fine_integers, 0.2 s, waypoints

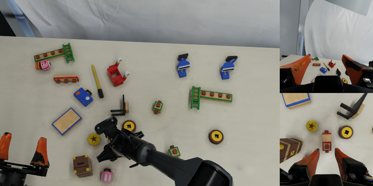R 248 41 61, 22 15 -97, 56 -83 0, 50. L 190 269 292, 98 -11 17, -15 -97 19, 100. Camera -17 -42 989, 46 2 -89, 4 -100 0
24844,4139,6051,-29058,-8905,-3850,4984,19033,26946,29197,18797,701,22166,9980

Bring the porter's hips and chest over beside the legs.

25465,4475,3839,-29024,-8746,-3917,4972,19033,26945,29199,18797,701,22166,9980
